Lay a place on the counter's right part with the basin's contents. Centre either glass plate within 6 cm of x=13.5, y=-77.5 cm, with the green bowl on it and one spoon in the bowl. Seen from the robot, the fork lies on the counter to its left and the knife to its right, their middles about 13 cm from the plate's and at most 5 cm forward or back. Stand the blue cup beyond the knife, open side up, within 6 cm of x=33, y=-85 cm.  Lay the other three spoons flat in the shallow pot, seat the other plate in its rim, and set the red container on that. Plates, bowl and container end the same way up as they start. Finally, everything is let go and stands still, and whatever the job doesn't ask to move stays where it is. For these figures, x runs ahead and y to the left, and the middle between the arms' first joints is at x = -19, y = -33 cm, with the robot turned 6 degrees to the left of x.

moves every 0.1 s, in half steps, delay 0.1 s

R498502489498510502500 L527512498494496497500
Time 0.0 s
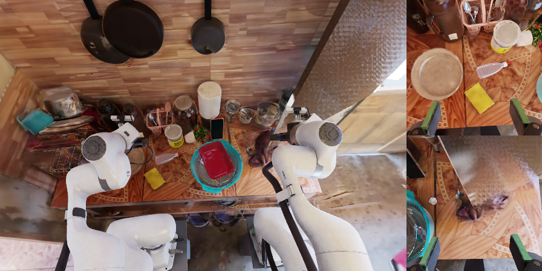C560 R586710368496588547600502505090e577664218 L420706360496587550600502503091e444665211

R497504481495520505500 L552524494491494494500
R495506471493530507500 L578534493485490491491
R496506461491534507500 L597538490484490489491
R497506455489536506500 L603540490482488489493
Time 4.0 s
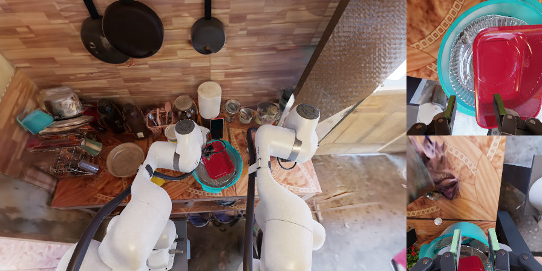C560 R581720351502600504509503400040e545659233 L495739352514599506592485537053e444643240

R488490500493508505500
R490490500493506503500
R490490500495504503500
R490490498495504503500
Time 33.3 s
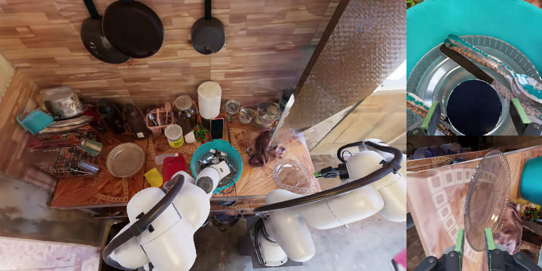C560 R651790349418557501443418501030e637667300 L514777360517582555595500470091e472645265

L498498502500500502460
L498498502500500502460
L498498502500500502460
L500500500500500502460
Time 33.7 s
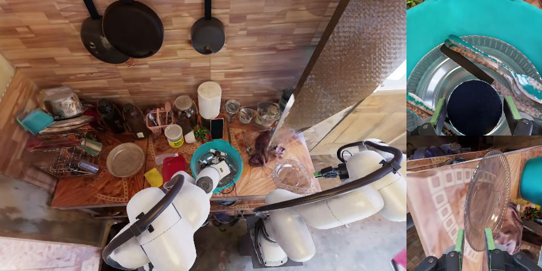C560 R651790349418557501443418501030e637667300 L514777360517582555595500470072e472644265

L500500500500500502460
L498502500500500502460
L498502500500500502460
L498502502500500502460
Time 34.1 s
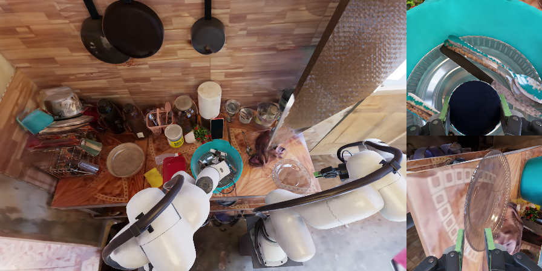C560 R651790349418557501443418501030e637667300 L514776360518582555595500470062e472644265

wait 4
L498488500
L496474499
L498462498
L500454498
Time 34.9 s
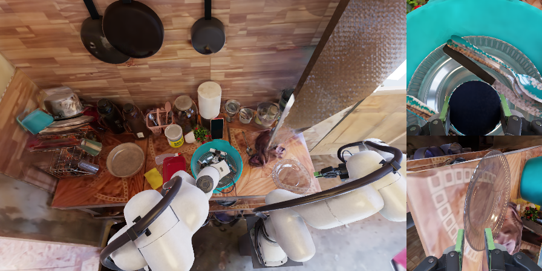C560 R651789349418557501443418501030e637667300 L513775360516582554596500471062e470644263

L501450496
L499450496
L496434497
L496418499502500500490
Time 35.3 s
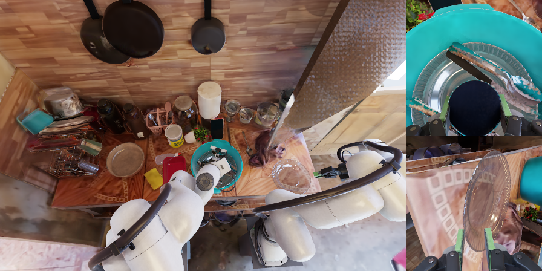C560 R651789349418557501443418501030e637667300 L514768360517582554596500471062e463643256

L496418501
R496470501 L495420505493490491490
R492440501 L492430509485482481490
R475418502506498499500 L488452510481480479490
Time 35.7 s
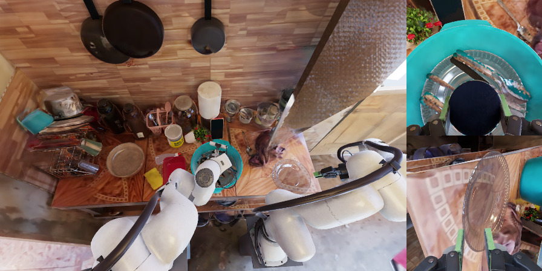C560 R651788349418557501443418501030e636665300 L514757360517583553596497474062e456643247

R461406506511496498500 L488474510480480476490
R446404507515494496500 L489492508479482478490
R450428508512496498500 L491502505482488485490e491492517
R436448508521492497500 L493506505482486485490e495492519
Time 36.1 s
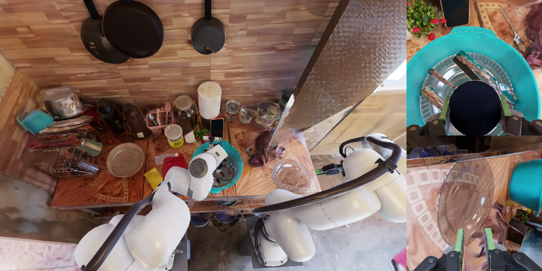C560 R647776349418558500442419497030e629658298 L512750361521585548598484485062e450643244

R422464507527488498500 L495506507481484483490
R412474508531486499500 L494502511479484480490
R407482509533486495500 L494502513478482476490
R407486511536486492500 L494504513476480476490
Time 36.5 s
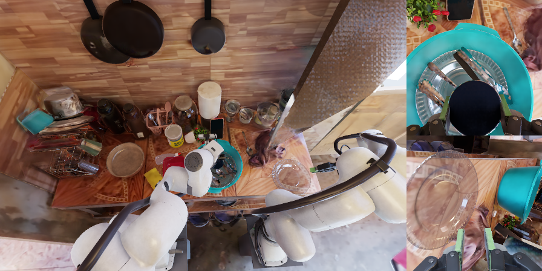C560 R636769349418557499444419483030e620651297 L511749362525587543597474496062e448642245

R413490510536486490500 L494508511476482476490e495490532
R412488508536486490500 L494508511475482478490
R412488508536486490500 L494508513476480476490
R417490509534486489500 L491506517477482478490
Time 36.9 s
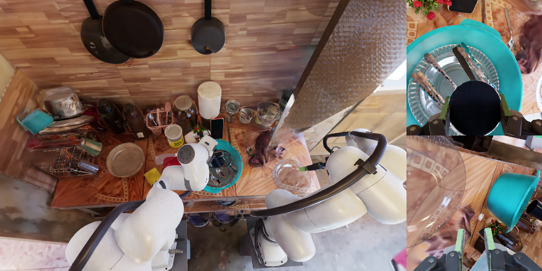C560 R622767350418558501446424465030e610645295 L510748362532588536592463509062e446641246

R416492508536486488500 L489506518477480478490
R413492510536484488500 L491508519477480478490
R417492509534486487500 L491508519477480478490
R415490510535484485500 L491508519478478476490
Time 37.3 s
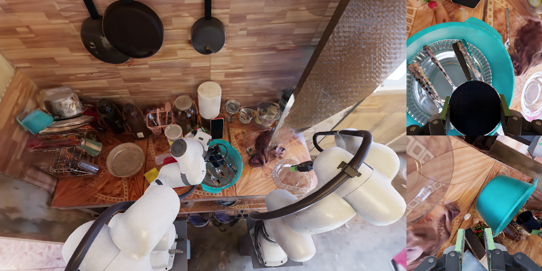C560 R608764350419558503449432448030e598641293 L509747364538587530586454522062e445641248

R415490510535484485500 L491508519476476476490
R419492509533484485500 L491510519477478478490
R419490511533484485500 L491510519475476478490
R417490511535484485500 L489510520475474478490
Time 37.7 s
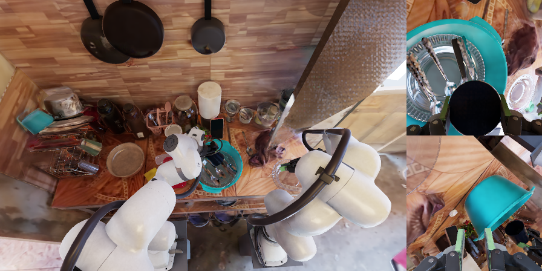C560 R595762351419559505454443432030e585638291 L508746365546585526578448535062e443640250

R421490513534486487500e402496456 L489510520475474478490
R421486513533486487500e403500450 L487510520475474478490
R418484517534486487500 L486510522473474477490
R424482520534486487500 L486510522475474478490
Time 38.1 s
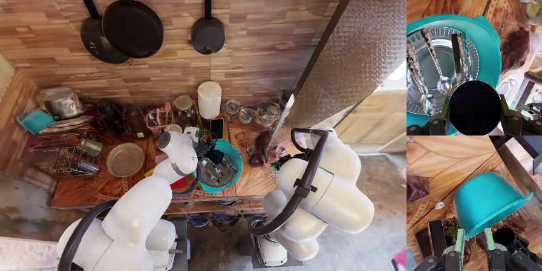C560 R581759352420560507460456420030e572637286 L507745366553582522567444548062e442640252

R423478522534486487511 L484510524475474478490
R423474522534486487511 L484510524475472478490
R421472524533486487508 L482510523473472477490
R419470525533484487511 L482510523473474477490
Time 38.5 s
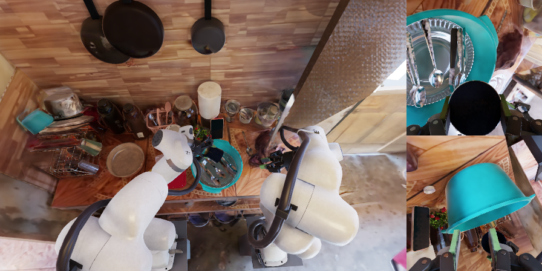C560 R568755355421560510467471410041e561639278 L506743367560577520555442561062e442639253

R417468525532484489511 L482512525473474479490
R417464527532484491507 L482512525475474480490
R442474521524490492500 L484514524480478485490
R442472521521490493510 L484514522480478485490
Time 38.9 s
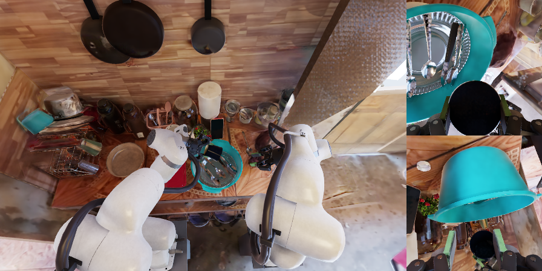C560 R555750358422562513475488404052e552642268 L505742368567572518542444571062e441639255

R437470526523488494511 L482514521478478484490
R426466530527486494510 L480514521477476482490
R439474525521488495500 L480516521480480485490
R439474526521488493511 L480516523480478485490
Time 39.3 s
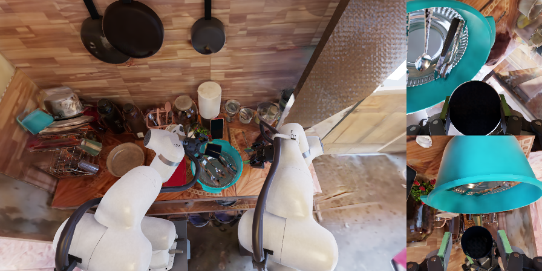C560 R546745361422561514482500402063e547645260 L504741369571568518531447579062e441638256

R436472530523488494511 L480516523478478484490
R425468536528488492510 L480514523477476482490
R442476535521492493500 L480516521480480487490
R441474537522492491510e496510477 L480516521480478485490
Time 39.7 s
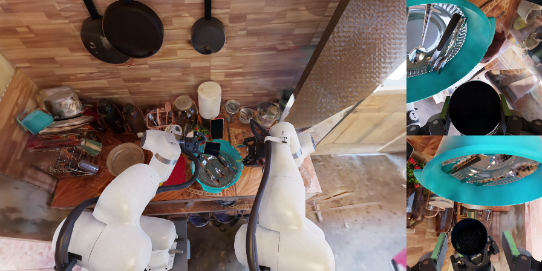C560 R535741362421560515490512401074e545648254 L504740370576563518520451585062e440638258

R443474541522492491510 L480518521478478484490
R442472543521490493508 L481518519478478486490
R445476542519492493500 L479520519480480489490
R457482538515494494500 L479522517483484491490
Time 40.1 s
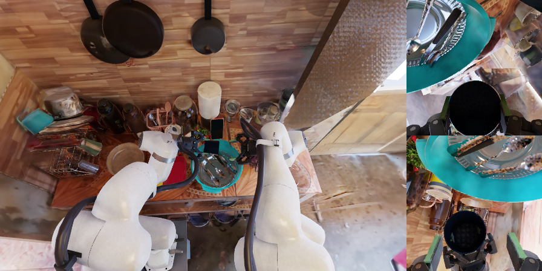C560 R527736365422560517497523403084e545650249 L503739371579558520510456589062e440638259

R466486537513496494506 L479522515485486491490
R470488534511498496505 L479522515487486494490
R474490534509500495500 L482524513489486494490
R476492533507500495500 L482524513488488496490
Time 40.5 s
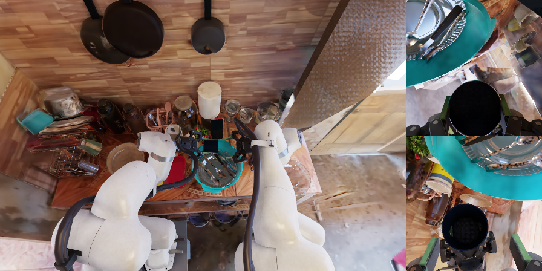C560 R522734367422560517501529404090e545651247 L502738372581555520504460592062e440638260

R477492531507500495500 L482524511488488496490
R477492531507500497500 L480526511488490496490
R477492531507500497500 L480526511488490496490
R481496529505502497500 L480526511490490498490
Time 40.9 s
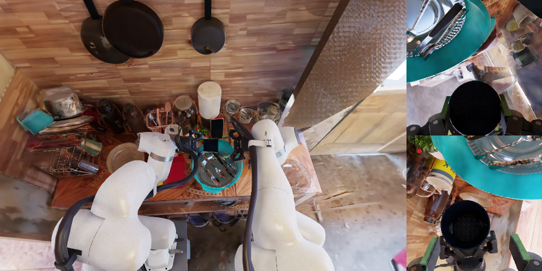C560 R519732367422560518503532405090e545651247 L502738373582554521501462593062e440638260

R485498528 L480526509492490499490
R490500527 L482526509492492499490
R494500525 L482528509494492501490
R494500525 L485526506494494501490
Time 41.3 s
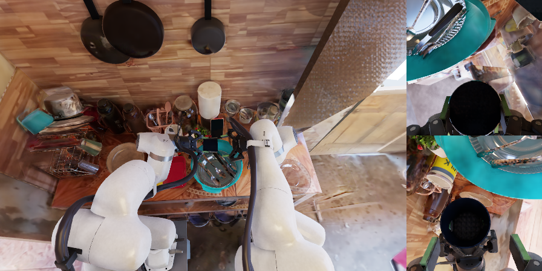C560 R517732368422560518504534406090e545651246 L502738373582553522499464593062e440638261

R494500525 L489520504
R494500521 L496512501
R497502516 L498504500
R500502512
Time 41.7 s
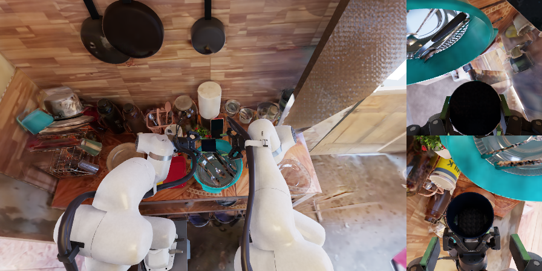C560 R517732370423561520504535407090e545651247 L500741374582554522497467594062e440637263

R503502509
R501500506
hold
hold
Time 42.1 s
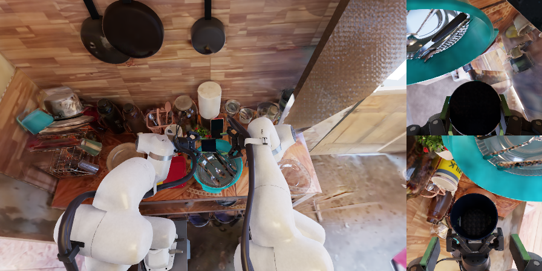C560 R517732371423560520503534406090e545650248 L500741374582554522497467594062e440637264

hold
hold
R501500496
R501500496
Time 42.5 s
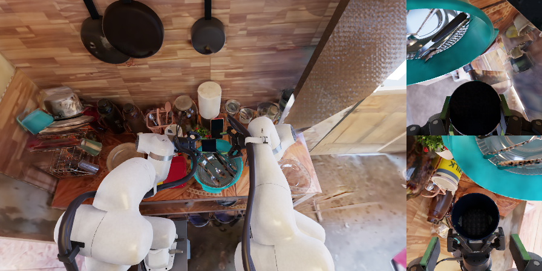C560 R517732372423560519503534406090e545650249 L500741374581554522497467594062e440637263

R501500496
R501500496
R501500496
R501500496
R501500496
R484512501
R467524505
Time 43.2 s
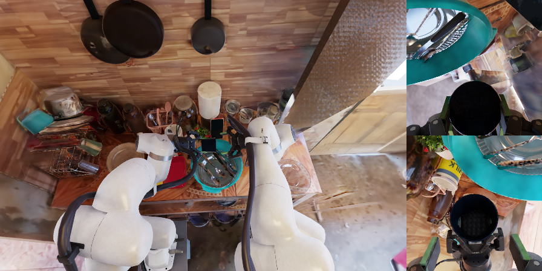C560 R517732371423560519503534406090e545650249 L500741374581554522497466594062e440637263

R454532509
R451532512
R457528515
R465522515
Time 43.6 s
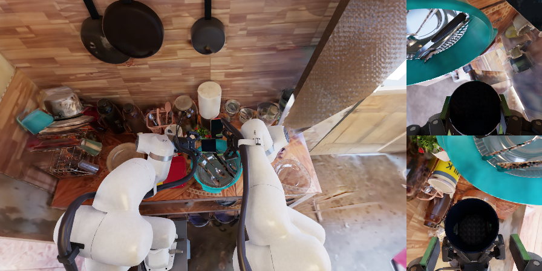C560 R511736372424562519503534406090e544650249 L500741374581554522497466594062e440637263

R471516516
R475514516
R477512515
R477512515
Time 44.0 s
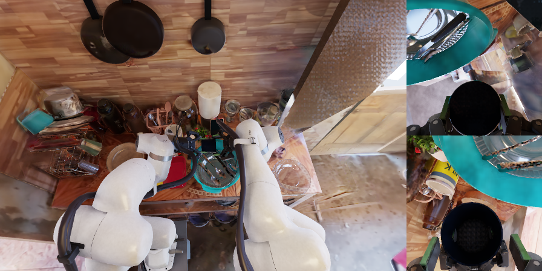C560 R508739373424562519503533406090e544649251 L500741374581554522497466594062e440637263

R480512513
R484510512
R486508512
R490506513
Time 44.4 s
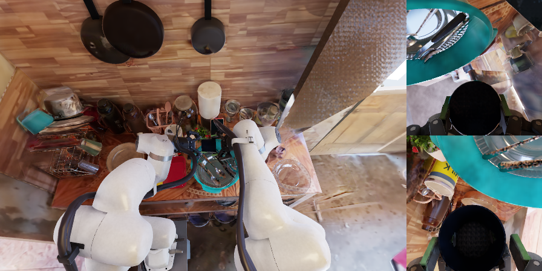C560 R505740373424562519503532405090e544649253 L500741374581554522497466594062e440637263

R492506511
R492504511
R494504511
R494502509
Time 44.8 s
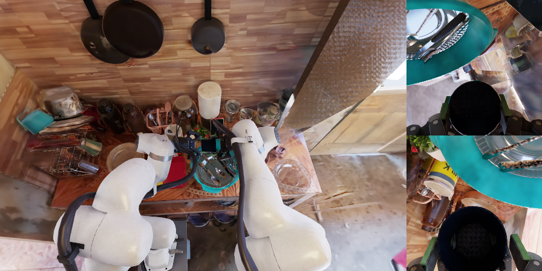C560 R504741373424562519503532405090e545648254 L500741374581554522497466594062e440637263

R496502510504498503460
R497502508504498503460
R497502506502498502460
R499502504502500502460
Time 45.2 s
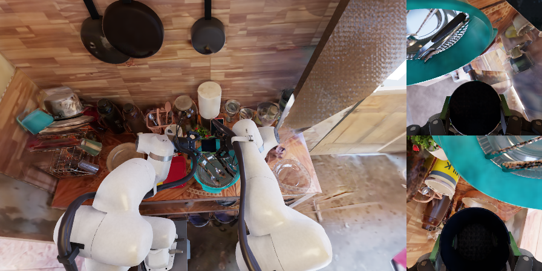C560 R504741374423561519503534406075e545647255 L500741374581554522497466594062e440637263

R500500502500500500460
R502500502500500500460 L504498499
R502498502500500500460 L504498499
L504498499
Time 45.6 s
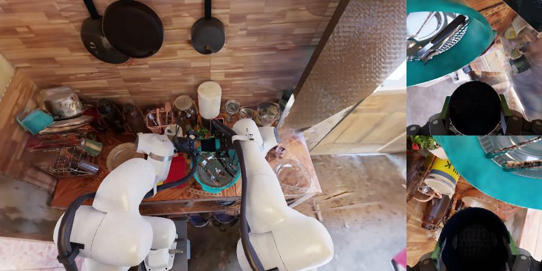C560 R504741374423560519503534406074e546647256 L499741374581554523497466594062e440637263

L504498499
L504498499
L504498499
L504498499
L504498499
L504498499
L504498499
L504498499
L504498499
L505498497
L505498497
L505498497
L505498497
L505498497
L505498497
L505498497
L505498497500502500520
L505498497500502500520
L505498497500502500520
L498502502500500500513
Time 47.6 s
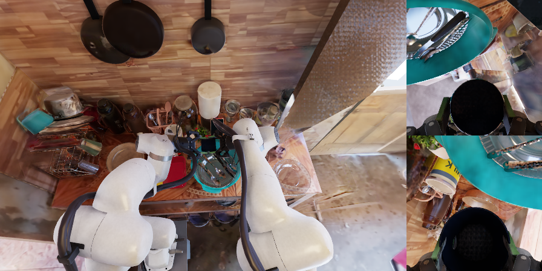C560 R504741375423560520503535406074e546647256 L501741373582554522498466594073e440637263

R497502493 L491504507
R495504491 L491504507
R495504491 L490504509
R495504491 L490504509
R497502491 L491504507
R497502491 L491504507
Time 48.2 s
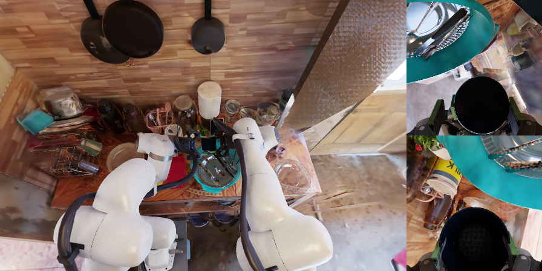C560 R504741375423560520503534406074e546647257 L501740373582553521498466594082e440637263

R499502494 L493504505
R501502494 L495504503
R526498478496498489490 L479490494499502506500
R553494462493496481490 L458476485501504508500
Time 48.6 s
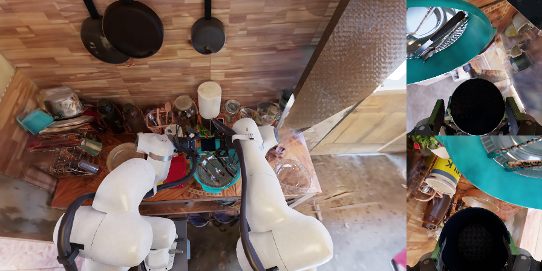C560 R504741375423561519504534406073e546647256 L500741374581554522497466594082e440637262

R548490465495498483490 L462476484501504508500
R558480455495498481490 L483482481500508512491
R566480444494496477490 L510494473497514518491
R578478434490494472490 L525506470496518524493
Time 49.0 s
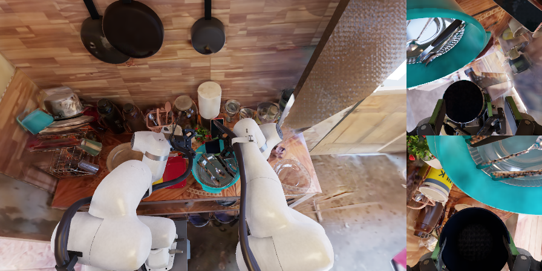C560 R511741371429569514510530405073e545648253 L495739374579557522500463593076e440638260

R564480446493498479490 L526506476497516520500
R564480444494498477490 L531508485498514524492
R569482438492498474490 L532514489498516526492
R578480432490496472490 L538518490499518530494
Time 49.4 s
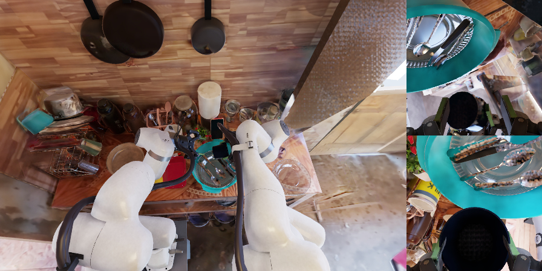C560 R520740364438578508517524405073e543653246 L498740371575564516512463592068e441638259

R562480445493498479490 L534514493498514524500
R566480446493496479490 L535518496498514524493
R570484443494496475490 L537522496498514526493
R581484438492494472490 L541526497497516530493
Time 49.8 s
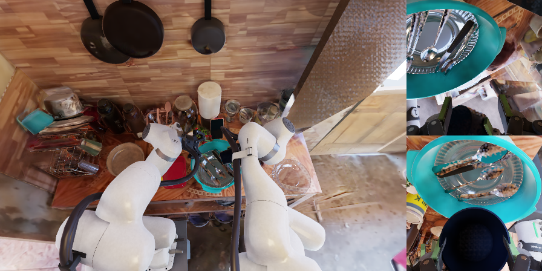C560 R530738357448586503524517404073e541657240 L502741370568572512523464590061e442638259

R565484452495496479490 L537522498498512526500
R570488457495494479490 L537522498498514526492
R578492458498492477490 L537524498498514526492
R590494456496488475490 L541526499499516528494
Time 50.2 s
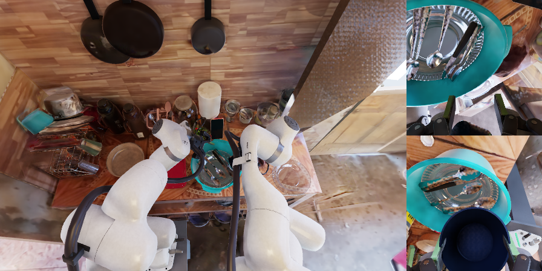C560 R541737350460592498530511405073e539660236 L506744369559580508534466588052e444638261

R571492465499488482490 L536522500498512524500
R573498473501484484490 L536522500498512524493
R580504479503480482490 L538524500498514526493
R592510481503476480490 L541526499499516528494
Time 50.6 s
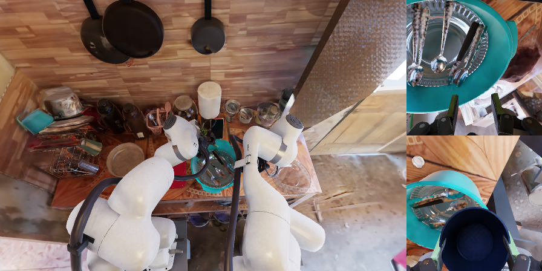C560 R552737347472596495536505407073e538662236 L511746368550587504545470584045e446638264

R576508484504482487490 L536520500498512522500
R578514496508480489490 L536520502500512524493
R582520505510476487490 L534522502500512526493
R593528513512472486490 L538524502501514529493
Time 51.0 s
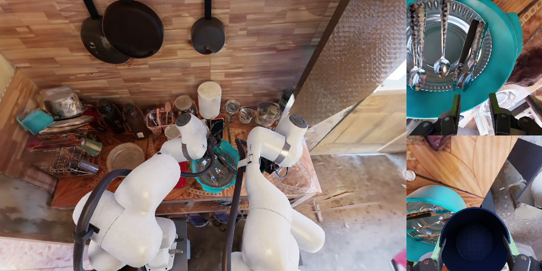C560 R563739345480598493546502411073e536662238 L515749367539592502555475580038e447637268

R575524512510478489490 L532520503500510522500
R574528516509476493490 L534522505500512522492
R579532523511472494490 L532522505500512524492
R589536529511468492490 L538524504499514528494
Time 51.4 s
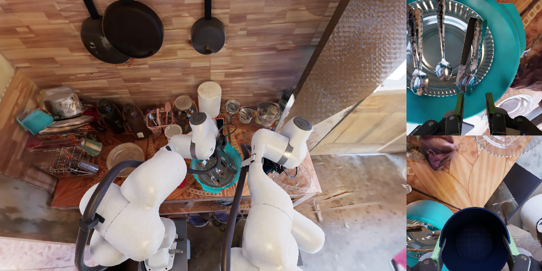C560 R574742346488599496556503417073e536660240 L520751366528596501564481575030e449638272

R571530522509476495490 L534520504498510522500
R571532522509474495490 L534520502498512522493
R577534525509472493490 L533520499498512524493
R589538529511468492490 L533522497497514528494
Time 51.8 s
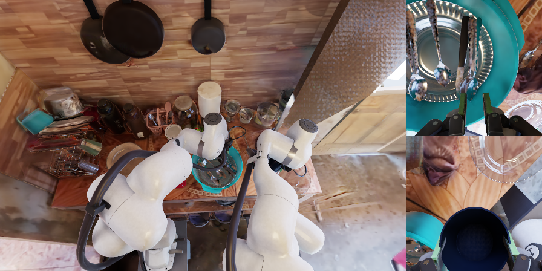C560 R585747350493600499566504425073e538656245 L524754367518598502571486569023e451638278

R571532522509476495490 L529516499496510524500
R573532522507476495490 L526514500495508519500
R577534525509472493490 L520512501495506517500
R589538529511468492490 L518512499497506520500
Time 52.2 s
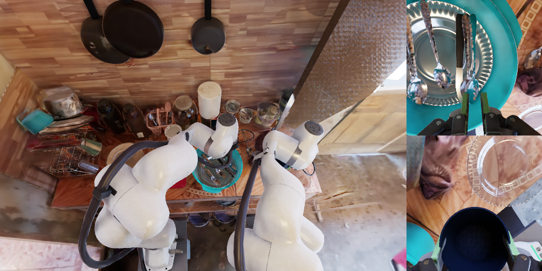C560 R595751353497600503575504434073e541651251 L528756366508600501577493564020e452639285

R571532522509476493490 L516510499497504516500
R573534522509474493490 L512506498496500512500
R577536527511472494490 L509504497497498508500
R584538530513468492490 L502502498497498508500
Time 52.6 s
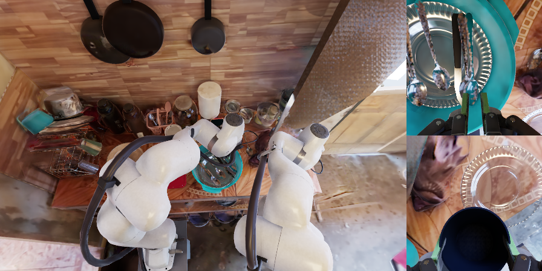C560 R606756357501600508583504445073e546646258 L531757366503600501579497561020e452640289

R590544535515466492490 L500502498499498508500
R591548537518464491490 L501500496499498506500
R579544535515468492490 L503500496
R577546539517466493490
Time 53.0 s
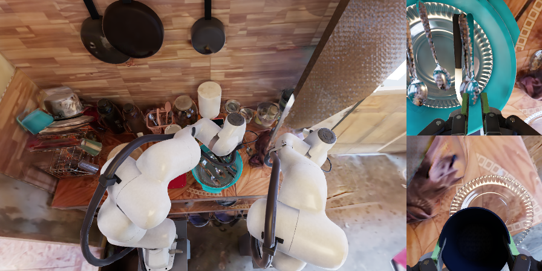C560 R617761362504599516591503459073e555641266 L531758366501600501579499562020e453640290

R575546547521464493490
R559536546521470495490
R553538557525468498490
R552540567529464499490
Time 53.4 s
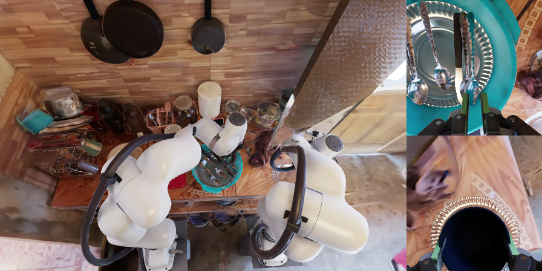C560 R627767367504597526597503475073e567638275 L531758366500600500578500562020e453640291

R554542576535460498490
R560546579537458496490
R566550582537458494490e590516616
R569552586540456492490e583524623
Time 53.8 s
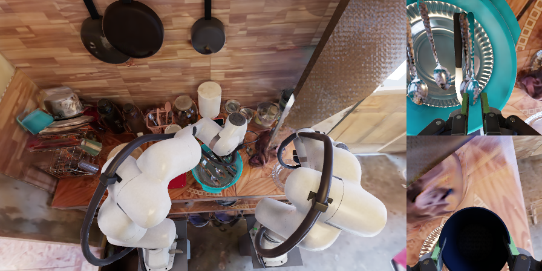C560 R632772375497591541600507493073e580637284 L531758366500600500578500562020e453640291

R572552591542454493490e581532625
R570552594541454495490e581538623
R560540577533466495490e565534596
R552542565525476494490
